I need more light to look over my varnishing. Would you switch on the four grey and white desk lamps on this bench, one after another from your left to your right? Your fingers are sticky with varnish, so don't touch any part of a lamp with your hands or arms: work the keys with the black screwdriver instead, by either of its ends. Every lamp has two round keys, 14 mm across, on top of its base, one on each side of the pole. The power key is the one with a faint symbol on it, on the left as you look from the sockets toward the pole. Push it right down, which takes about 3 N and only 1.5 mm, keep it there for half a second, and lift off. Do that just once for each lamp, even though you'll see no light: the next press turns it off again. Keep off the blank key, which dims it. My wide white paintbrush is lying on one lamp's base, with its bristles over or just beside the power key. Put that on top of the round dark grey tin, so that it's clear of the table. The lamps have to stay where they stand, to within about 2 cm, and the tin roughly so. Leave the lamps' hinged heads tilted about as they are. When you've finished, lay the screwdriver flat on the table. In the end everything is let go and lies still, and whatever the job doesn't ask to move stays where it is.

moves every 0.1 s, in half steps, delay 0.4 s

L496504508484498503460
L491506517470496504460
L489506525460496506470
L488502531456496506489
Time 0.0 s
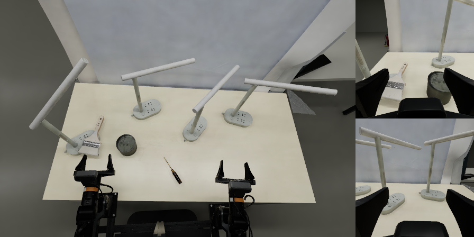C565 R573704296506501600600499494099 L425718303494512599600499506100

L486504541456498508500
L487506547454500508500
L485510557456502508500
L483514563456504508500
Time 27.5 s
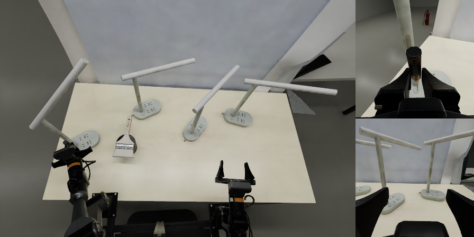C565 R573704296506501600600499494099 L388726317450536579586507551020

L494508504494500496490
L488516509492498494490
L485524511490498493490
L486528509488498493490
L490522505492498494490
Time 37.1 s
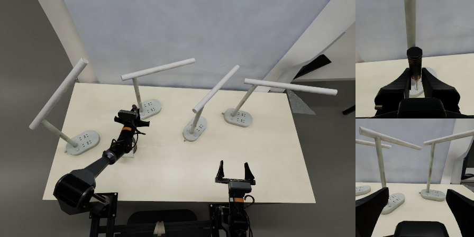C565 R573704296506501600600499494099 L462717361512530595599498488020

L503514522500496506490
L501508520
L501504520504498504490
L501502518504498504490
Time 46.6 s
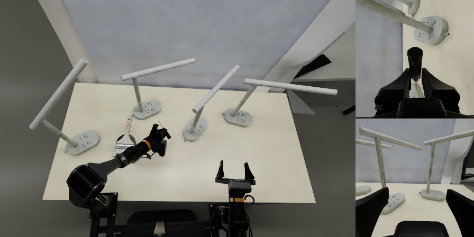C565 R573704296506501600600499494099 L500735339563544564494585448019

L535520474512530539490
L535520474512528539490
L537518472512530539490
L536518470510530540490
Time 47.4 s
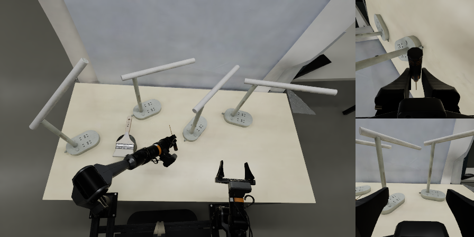C565 R573704296506501600600499494099 L511741329561562549446578469019

L534520460508530538490
L534520458508530538490
L532520460512532537490
L530522462512532537490
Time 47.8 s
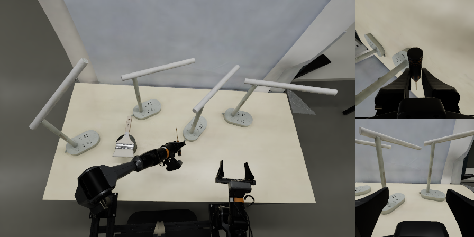C565 R573704296506501600600499494099 L518742323554573542425564486019

L528522464514530537490
L528524466516530537490
L528524468518532537490
L526524469520532537490
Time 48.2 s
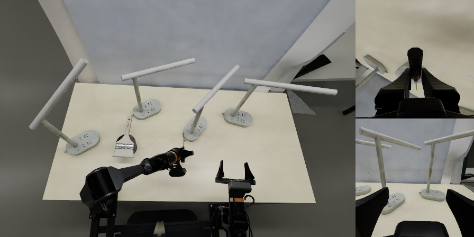C565 R573704296506501600600499494099 L525745315546581537413549503019

L526528471520532537490
L527530473522530537490
L527548477522530535490
L525562479520530533490
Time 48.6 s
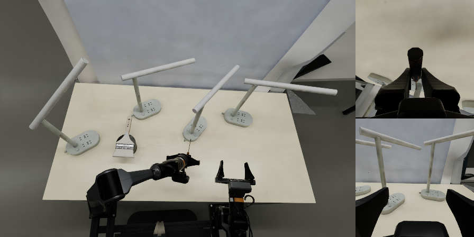C565 R573704296506501600600499494099 L530748309537585536408531523019

L513560489513520523490
L504550500507510516490
L500536506502504508490
L500528506
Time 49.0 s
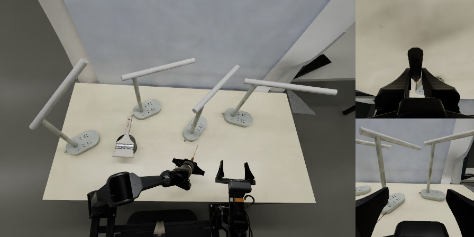C565 R573704296506501600600499494099 L535754303529587539410511542019

L502520506
L502516506
L500512506
L500508506
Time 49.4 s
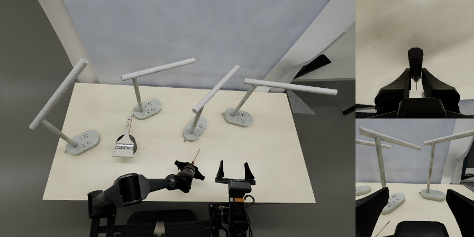C565 R573704296506501600600499494099 L536762301524588540413502548019

L498508504502500502526
L498508504502500502526
L498506504500500502519
L498504502
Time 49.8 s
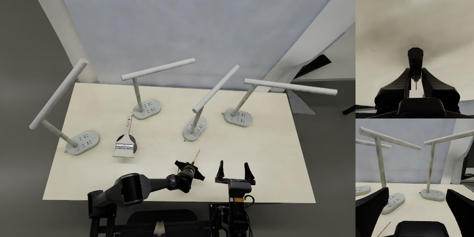C565 R573704296506501600600499494099 L537763301524588540413502549019

hold
hold
hold
L500478500502498498500
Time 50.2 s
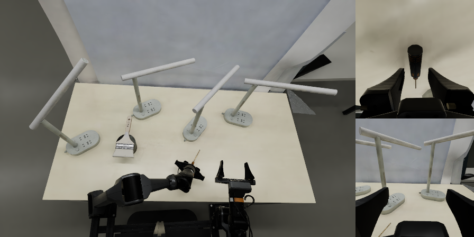C565 R573704296506501600600499494099 L536764301524588541413501549043

L500456500
L491414488506498496517
L485380477510496493517
L485406479508498494508
L489450485
L492484494
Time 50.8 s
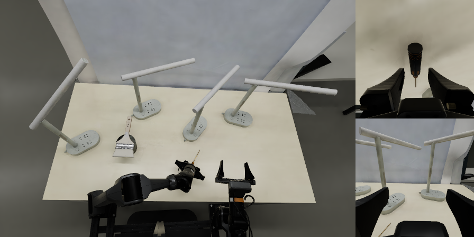C565 R573704296506501600600499494099 L537761302524588541413501549047

L490496499
L490496499
L490496499
L492498498
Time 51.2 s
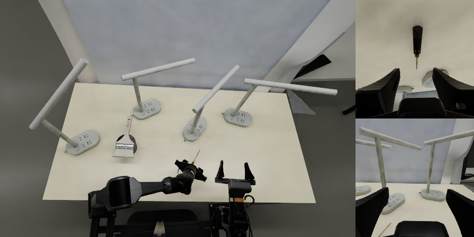C565 R573704296506501600600499494099 L536748299528585544413503549059

L494498498
hold
hold
hold
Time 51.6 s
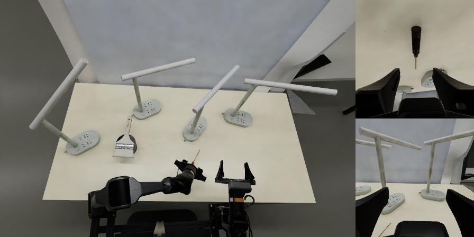C565 R573704296506501600600499494099 L536748299527585545413502548059

hold
R488506501491494488460 L474488505496486492500
R478514499483488477460 L447476511491474482500
R470518500476482467460 L429468516487464475500
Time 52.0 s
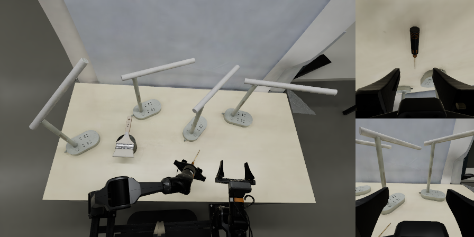C565 R573704296506501600600499494099 L535747299527585545412502548059

R468518498474480461478 L425466522486462469500
R480512499482486471491 L455476516491474476500
R480514497482486471500 L457478514491474476500
R478516497482484469500 L449474515488470473500
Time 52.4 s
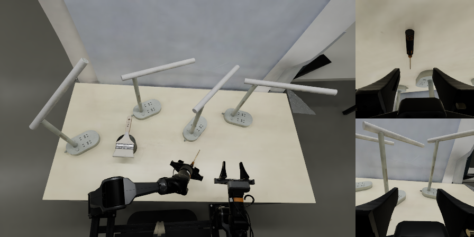C565 R571706296502505600600494498060 L529745299526586545409506541059

R474518497480478463500 L435468518486464469500
R474518497478478459500 L429468518486462467500
R476518497480476459500 L429468516488462465500
R476518497480476457500 L431470514488460465500
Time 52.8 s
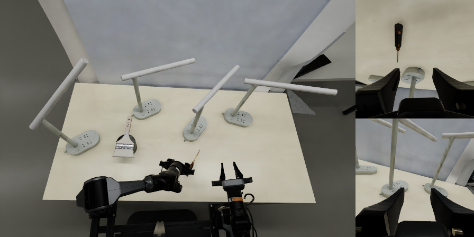C565 R567708295494516599597478509045 L518740301529585545405519524059

R478518497482476459500 L433472514488460465500
R480518497482476457500 L433472516488460465500
R480520499484474459500 L433472516490462464500
R480520501484474459500 L433474514490462464500
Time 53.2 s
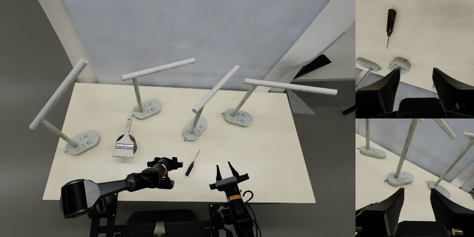C565 R563712294486529595589461525045 L505735304533582547407536503059

R482520503486474459500 L435474512490460464500
R484518503486474459500 L435476512490460464500
R484520505486472459500 L437476511492460464500
R484520505486472459500 L437476511494460466500
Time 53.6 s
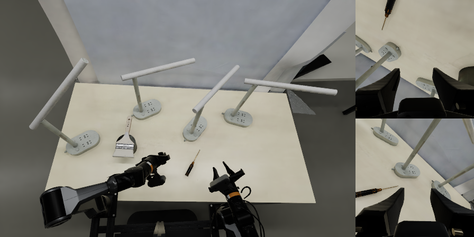C565 R559715294480542589573446542045 L492730306536578551416551481059

R482522507486472461500 L436476509494460466500
R480524507486472463500 L436478509494460464500
R480526507486472463500 L436480507494460466500
R480526507486470463500 L438480507496460466500
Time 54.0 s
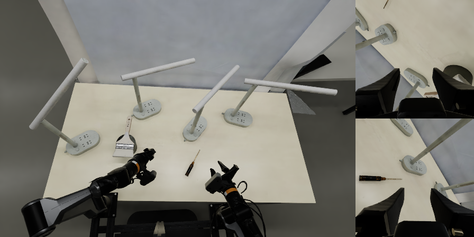C565 R556719294479554582553436556045 L479726308537574556432563461059

R482526507488470461500 L440480505496458466500
R482526507488470461500 L438482505496458468500
R484526507488472461500 L438484503496458468500
R484526509488472461500 L438484499498458468500
